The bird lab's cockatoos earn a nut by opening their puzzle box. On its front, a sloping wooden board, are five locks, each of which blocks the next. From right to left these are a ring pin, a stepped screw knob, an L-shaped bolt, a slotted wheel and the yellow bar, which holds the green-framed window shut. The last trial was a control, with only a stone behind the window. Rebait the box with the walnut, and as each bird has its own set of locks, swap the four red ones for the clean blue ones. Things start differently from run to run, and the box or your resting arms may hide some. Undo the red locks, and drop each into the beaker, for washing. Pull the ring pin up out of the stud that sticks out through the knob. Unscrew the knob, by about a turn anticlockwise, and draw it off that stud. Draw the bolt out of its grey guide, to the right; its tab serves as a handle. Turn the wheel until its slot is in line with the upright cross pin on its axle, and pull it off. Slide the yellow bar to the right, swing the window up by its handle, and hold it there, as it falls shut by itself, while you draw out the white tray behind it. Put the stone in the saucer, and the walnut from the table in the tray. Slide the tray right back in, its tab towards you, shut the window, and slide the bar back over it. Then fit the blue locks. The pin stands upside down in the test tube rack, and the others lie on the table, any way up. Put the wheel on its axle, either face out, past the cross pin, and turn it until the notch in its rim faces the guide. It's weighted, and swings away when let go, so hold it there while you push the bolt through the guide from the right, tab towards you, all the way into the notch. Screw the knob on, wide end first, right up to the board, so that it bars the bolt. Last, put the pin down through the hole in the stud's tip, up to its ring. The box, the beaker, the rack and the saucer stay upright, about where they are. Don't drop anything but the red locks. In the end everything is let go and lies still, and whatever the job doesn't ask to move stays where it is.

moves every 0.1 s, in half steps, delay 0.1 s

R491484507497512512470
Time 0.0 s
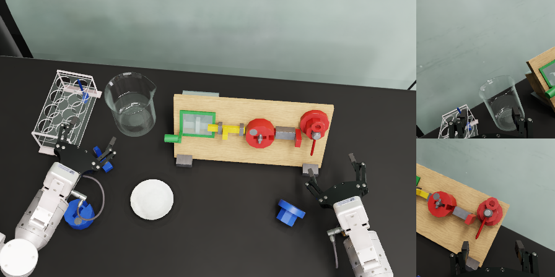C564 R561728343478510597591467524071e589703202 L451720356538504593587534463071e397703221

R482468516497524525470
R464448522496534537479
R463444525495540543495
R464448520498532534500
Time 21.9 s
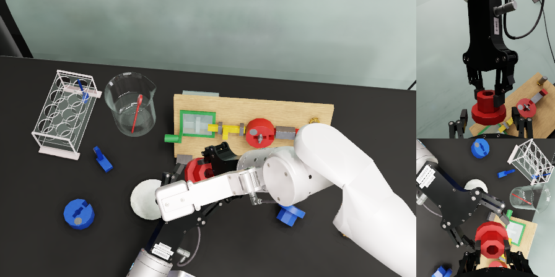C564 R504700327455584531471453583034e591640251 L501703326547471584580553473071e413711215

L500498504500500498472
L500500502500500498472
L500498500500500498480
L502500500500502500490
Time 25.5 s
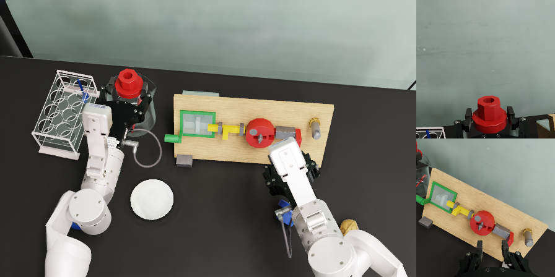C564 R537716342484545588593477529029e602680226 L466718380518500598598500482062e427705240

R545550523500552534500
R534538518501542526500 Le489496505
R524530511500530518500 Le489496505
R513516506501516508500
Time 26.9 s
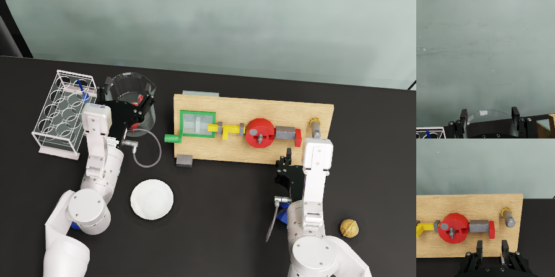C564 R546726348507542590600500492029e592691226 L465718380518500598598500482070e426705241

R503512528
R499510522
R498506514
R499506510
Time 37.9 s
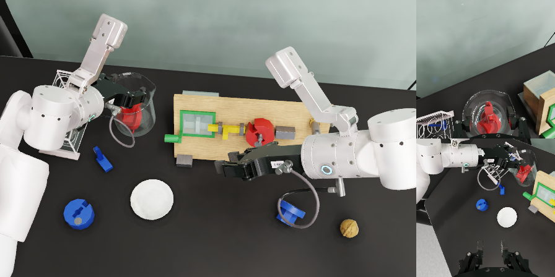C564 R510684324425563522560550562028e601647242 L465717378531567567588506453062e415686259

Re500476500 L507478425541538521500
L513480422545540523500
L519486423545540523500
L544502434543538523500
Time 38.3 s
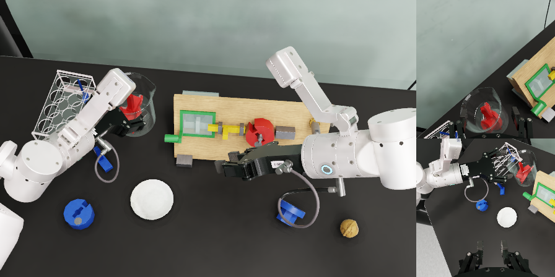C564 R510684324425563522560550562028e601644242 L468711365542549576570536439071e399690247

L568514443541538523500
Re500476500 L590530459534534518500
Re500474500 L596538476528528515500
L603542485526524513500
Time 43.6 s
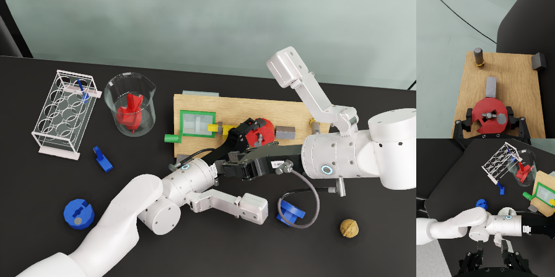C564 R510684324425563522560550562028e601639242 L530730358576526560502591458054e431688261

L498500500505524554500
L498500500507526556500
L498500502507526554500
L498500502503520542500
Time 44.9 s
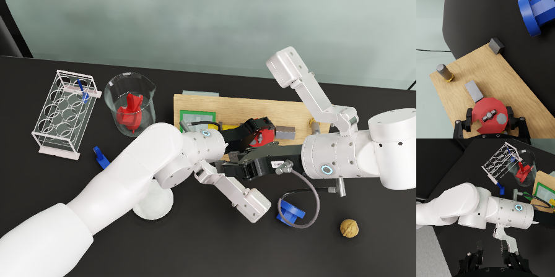C564 R510684324425563522560550562028e601639242 L530730357565562544447578468054e434673270

L499494488
L499496492
L500500500
L500500500
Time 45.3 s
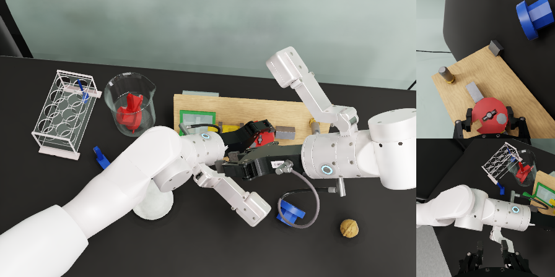C564 R510684324425563522560550562028e601639242 L530729356565562544447578468054e432673270

hold
hold
hold
hold
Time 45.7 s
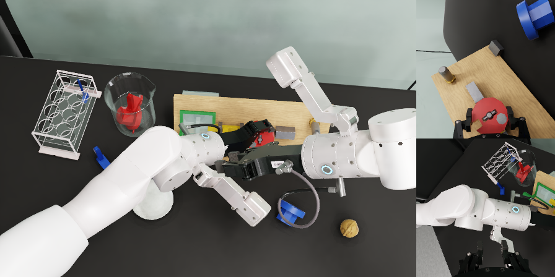C564 R510684324425563522560550562028e601639242 L530729356565562544447579468054e431674270

L497490478
L497480458
L488472449497498494500
L478470450497494488500
R500522514507514495500 L448468472488478469500
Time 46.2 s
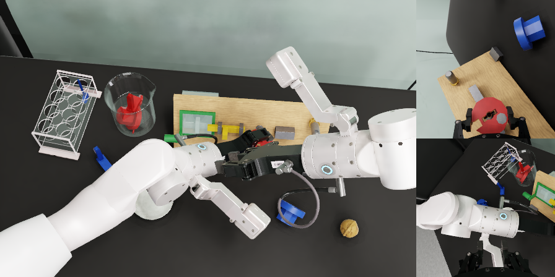C564 R510684324425563522560550562028e602639242 L527725348566561545449579466054e422676268

R499544528517528490500 L428468489482468452500
R502568532522538483500 L410472503480464448500
R501580538526546481500 L411472501479464446500
R498590536526548481500 L414470502479462446500
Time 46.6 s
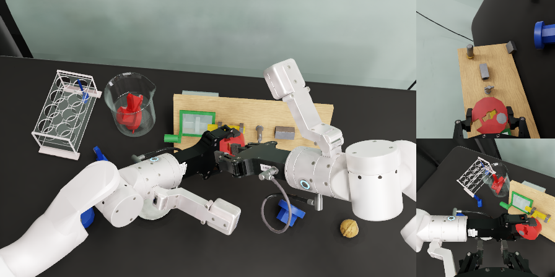C564 R512694334443563553581532549028e601644242 L511717347572542555493584446054e405684256

R494592533524548481500 L411474501477464446500
R492594535524548481500 L412476509479464446500
R488594536526548481500 L412478519480462448500
R490594535526546481500 L415484529480462448500
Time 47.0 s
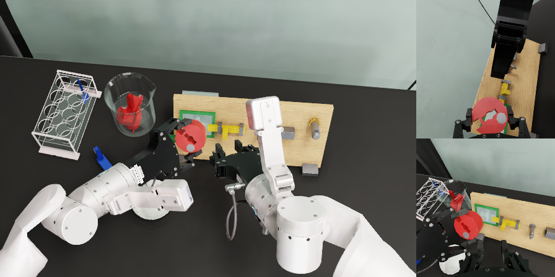C564 R512709343472556578596515523028e595652247 L495712349569526567534571438054e396691244

R490592533524544481500 L414486537479462446500
R495572527516536486500 L415490543479464446500
R492556519511526491500 L415490547479462446500
R499528512507512495500e462534505 L415490549479462446500
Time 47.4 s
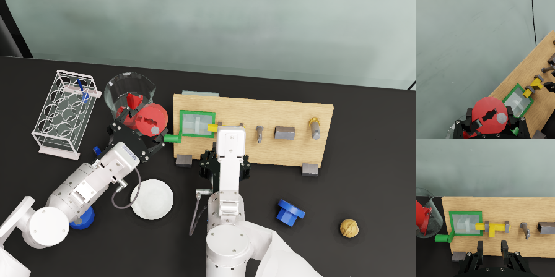C564 R511724350505543590600502494028e576665256 L474709359554512584576536446054e397697235

R500514500e490518497 L417490548479462446500
R504502500 L435500548485470458500
R504498502 L455510546488476467500
R504500502 L485524542494486483500
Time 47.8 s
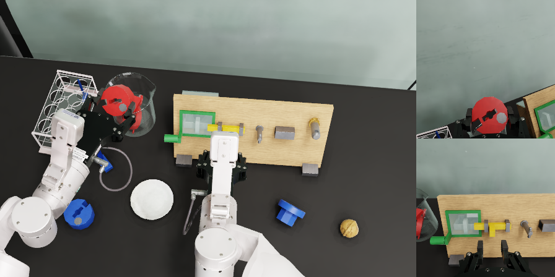C564 R511726350506542590600501493028e573668256 L461710367539509592592506461054e402701233

L507528541499496494500
L517532540
L517532540
L518520534
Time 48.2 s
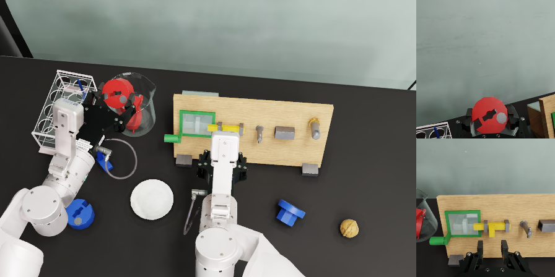C564 R511726350506542591600501493028e573668256 L461717375536509593593501464054e409702238

L515508526
L515498524
L515500524
L512502513
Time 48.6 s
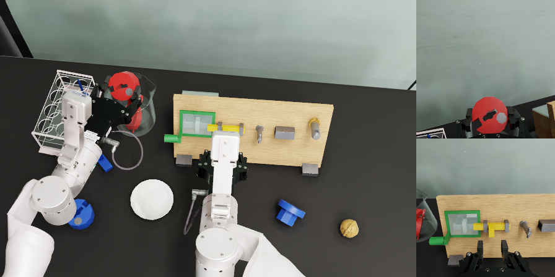C564 R511726350506542591600501493028e573668256 L463720381536510593593501464054e414700243

L507494505
L506492501
L506492501
L506492501
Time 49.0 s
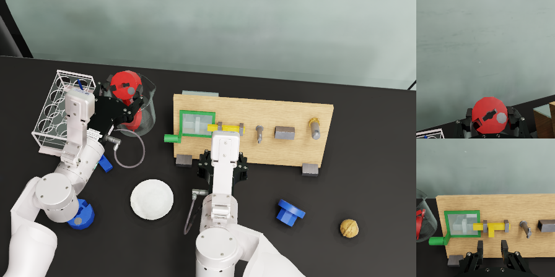C564 R511726350506542591600501493028e573668256 L464720381535510593593501464054e415700245

L506492501
L504494502
hold
hold
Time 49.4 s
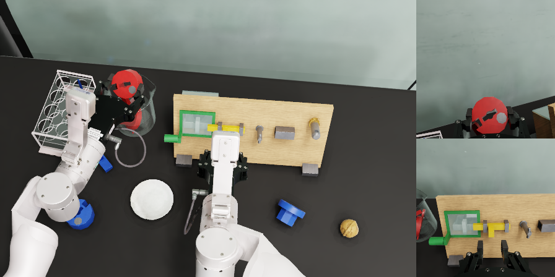C564 R511726350506542591600501493028e573668256 L464719381536509593593501464054e415700245

hold
hold
R500508518 L500500500500500500518
R503518538 L500500500500500500518
R503522544 L500502500500500500513
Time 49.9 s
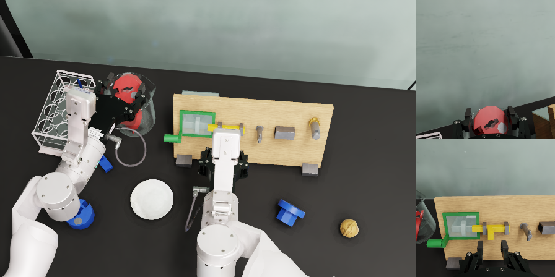C564 R512727353506542591600501493028e572669256 L464719382536509593593501464063e415700245

R505522540
R515512520
R523504503
R528502497 L506492487505512511495
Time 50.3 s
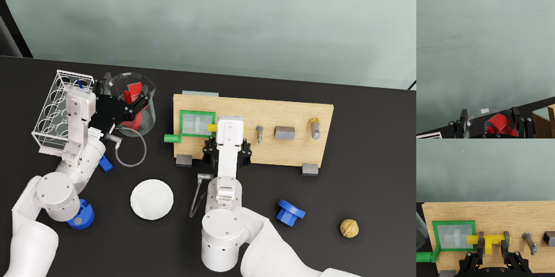C564 R514730359506542591600501493028e569670257 L464719382536508593593501464071e414700245

R530500498 L513482474511522525495
R520500500 L512470466517530536494
R508498499 L517468460517538540494
R491488479 L517470460519540542494
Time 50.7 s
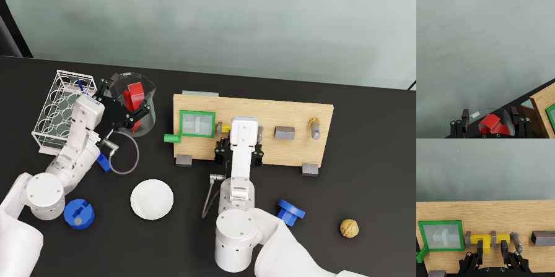C564 R519730359507542590600501492028e573669256 L468715376550510586583521449065e408697245

R483478460498500498500 L515476460521538544494
R449476462492500501494 L517498460519540544494
R420476473486498502494e463502513 L517512460519540544494
R415470478482496502500e462498515 L514534462519538542494
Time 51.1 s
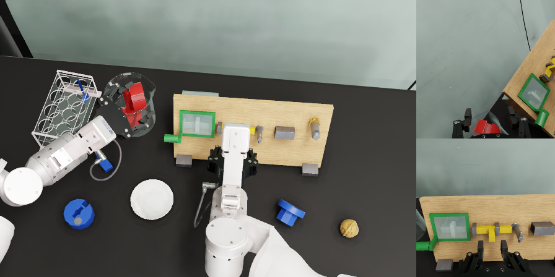C564 R511726352508547588600499492024e573668257 L474714366572519567549555432056e399690247

R433474476480500504500 L515550462519538542494
R492480485490500503500 L514562462517536542494
R535488492 L514564464517536542494
R544500497 L511552471514530533494
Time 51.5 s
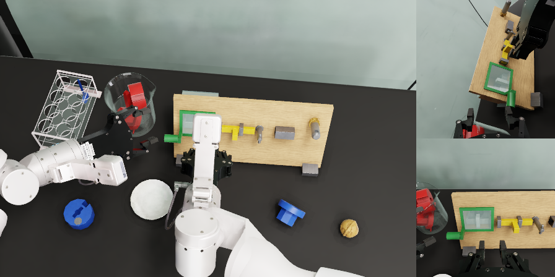C564 R506723349506555584600501492023e570667258 L477724358579532552515572433050e398686250

R514500498 L511536478509522523494
R494498497 L507518489505512511494
R496498498 L504504498502504504494
R496500498 L498500502500500500494
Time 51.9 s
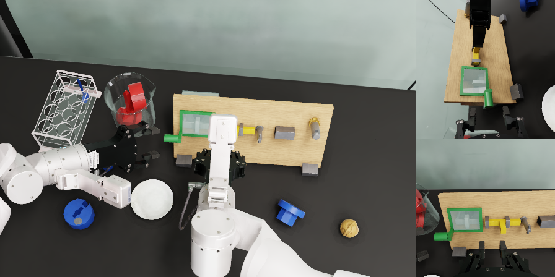C564 R510723349506555584600501492023e574666257 L479731354581541543495577437041e399684253

L498498502500498500494
L500500502500498500495
hold
hold
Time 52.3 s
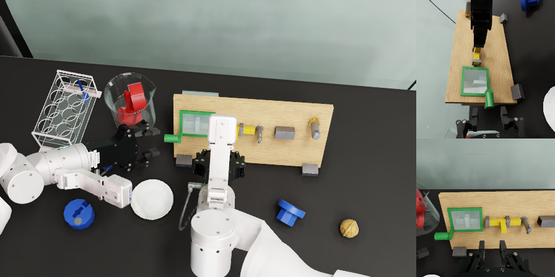C564 R510723349506555584600500492023e574666257 L479730354580541543495577437036e399684253

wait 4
L513506506
L524510511
L528510513
L522506511
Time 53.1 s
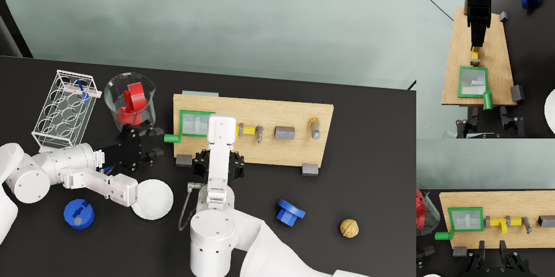C564 R510723348506555584600500492023e574666257 L481732356580541544495577436035e402685254

L515504506
L513502505
L513502506
L515502508
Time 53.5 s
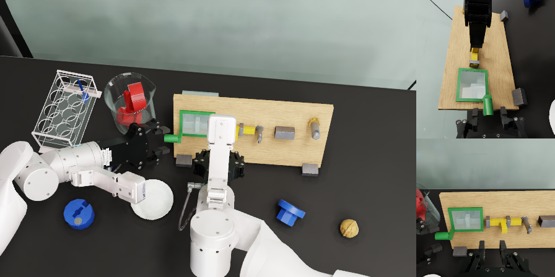C564 R510723348506555584600500492023e574666257 L484734357580541544495577436035e405685256

L517502506
L515502506
L511500505
L506498501500500500495
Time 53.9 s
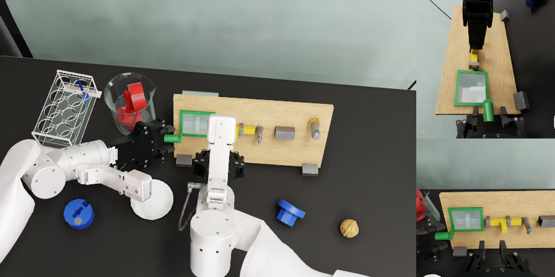C564 R510723348506555584600500492023e574666257 L486735358580541544495577436035e408685258

L504498500500500500495
L502498500500502500495
L500500500500502500495
L502498500500500500495
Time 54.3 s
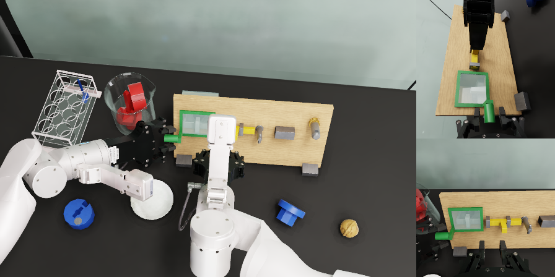C564 R510723348506555584600500492023e574666257 L486735359580541544495577436029e408685258

L504498500500500500495
L500500500500500500495
L498502500500500500495
L500500500500500500495
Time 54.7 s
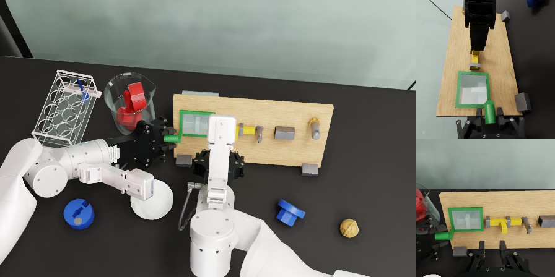C564 R509723348506555584600500492023e574666257 L487735359580541544495577436023e408685258

L500500500500500500495
L500500500500500500495
L500500500500500500495
L500500500500500500495
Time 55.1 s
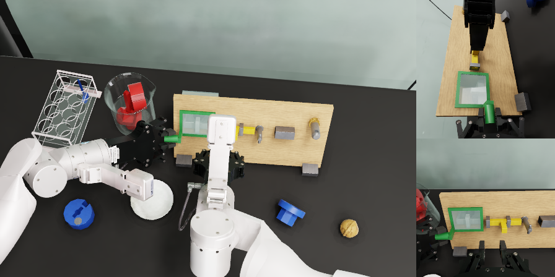C564 R509723348506555584600500492023e574666257 L487735359580541544495577436017e408685258

L500500500500500500495
L500500500500500500495
L500500500500500500495
L500500500500500500508
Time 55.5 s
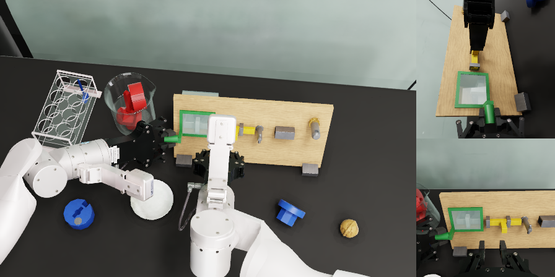C564 R509723348506555584600500492023e574666257 L487735358580541544495577436016e408685258

hold
hold
hold
hold
R472500503 L499480488
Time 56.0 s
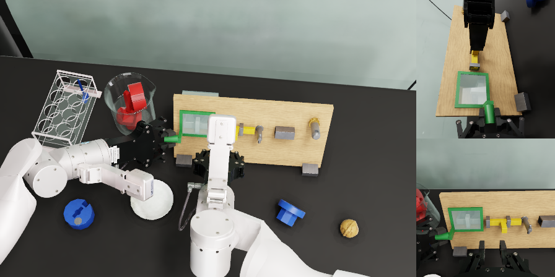C564 R509723348506555584600500492023e573666257 L487735358580541544495577436016e408685258

R442498507 L499460478
R432500506 L500444480
R444500505 L501440488
R472502503 L500438502
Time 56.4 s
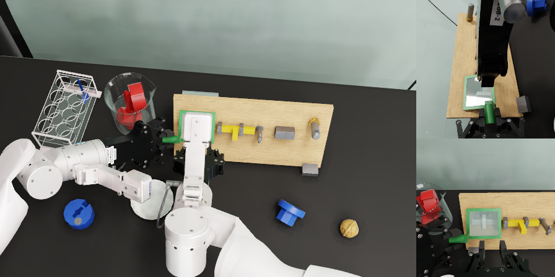C564 R499723350506554584600500493023e565667259 L486727355580542543495576436016e402684255

R492500501 L502440514
R504502502 L503444528
R504502502 L504446536
R504502502 L503458544
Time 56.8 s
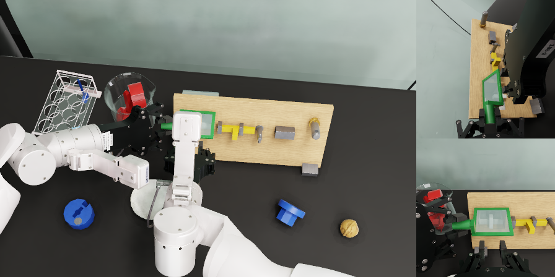C564 R497723350506554584600500493023e562667260 L487717358580542543495577436016e401681257

L504468546
L504484530
L501494510
hold
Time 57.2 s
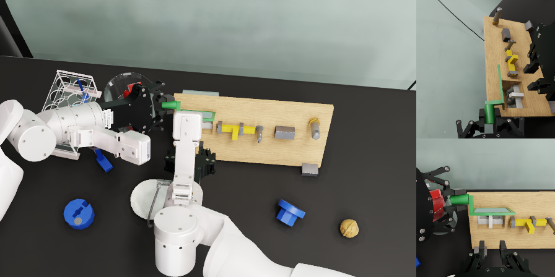C564 R497723350506554584600500493023e562667260 L487712365580541544495577436016e406678262

hold
hold
R502514520
R503526540
R504534552
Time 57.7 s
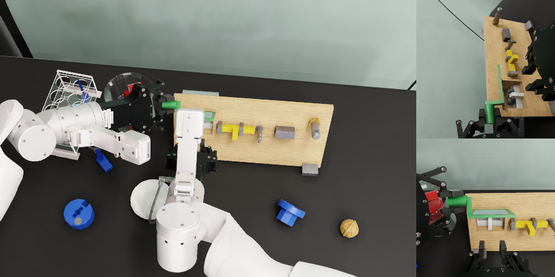C564 R498725353506555584600501492023e561668260 L487712365580541544495577436016e406678262

R502532548
R502522530
R499518524
R497516525
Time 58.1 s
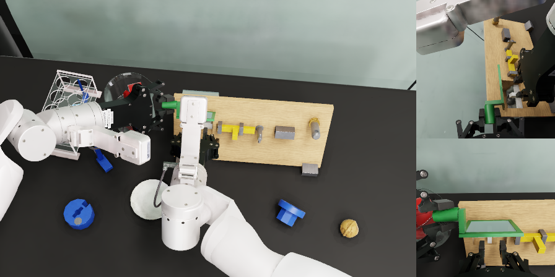C564 R498730361506555583600501492023e555670260 L487712365580541544495577436016e406678262

R501516524
R498512520
R497508510
R497506508
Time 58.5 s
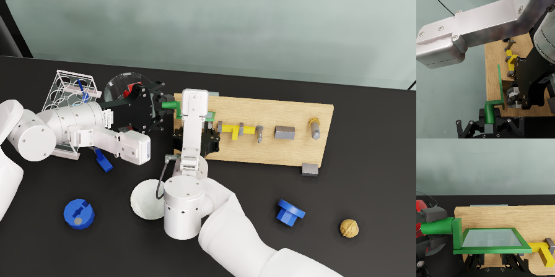C564 R499733365507555583600501492023e551670260 L487712365580541544495577436016e406678262

R497508510
R497508510e483512494
R495508511e481512494
R495510511
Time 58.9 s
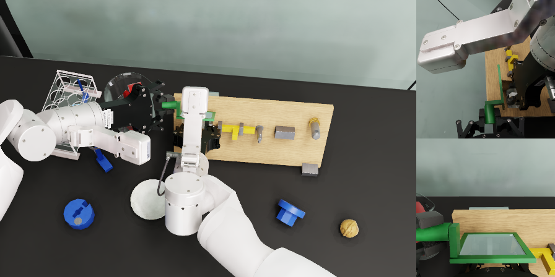C564 R499735368507555583600500492023e549672259 L487712365580541544495577436016e406678262

R497504506
R496500502500500500478
R494498501500500500478
R494498501500500500488
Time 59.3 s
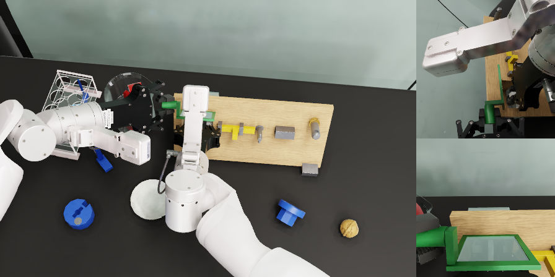C564 R499736369507555583600500492010e547672259 L487712365580541544495577436016e406678262

R498498500500500500494
R498498500500500500494
R498498500500500500494
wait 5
R498490484
R496482466
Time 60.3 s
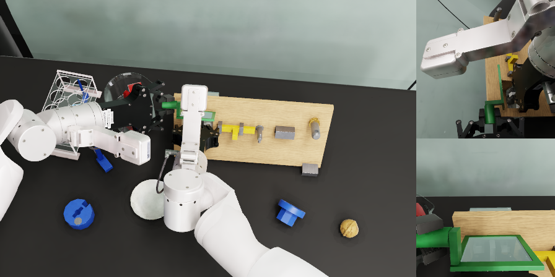C564 R499735368507555583600500492008e547672259 L487712365580541544495577436016e406678262

R494476452
R495474446
R495472444
R495470444
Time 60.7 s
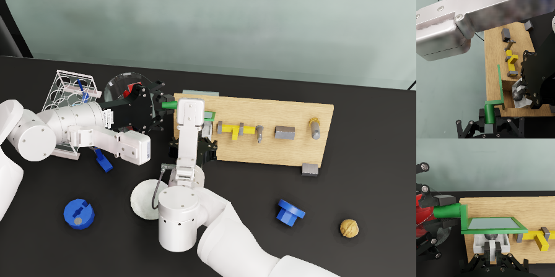C564 R498730359507555583600500491008e556672259 L487712365580541544495577436016e406678262

R498472434504498502494
R499474424506496501494e550514484
R515504422516490500494e567530470
R529530424525484503494
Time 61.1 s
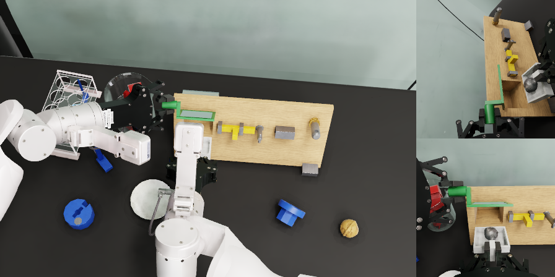C564 R497724346505550586600501493008e565673256 L487712365580541544495577436016e406678262

R548568434530480500494
R552582447534478500494
R557590455532480498494
R558590461532482498494
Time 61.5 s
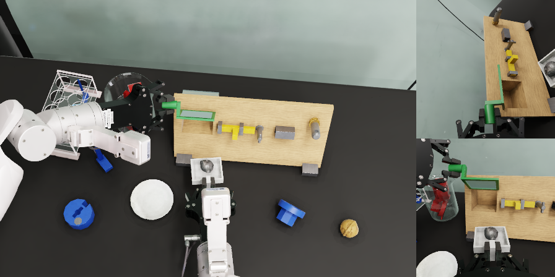C564 R505733335491527596600503508008e578680248 L487712365580541544495577436016e406678262

R541574473518490498494e509546459
R524562483506496497494e499536472
R507540493
R502538496
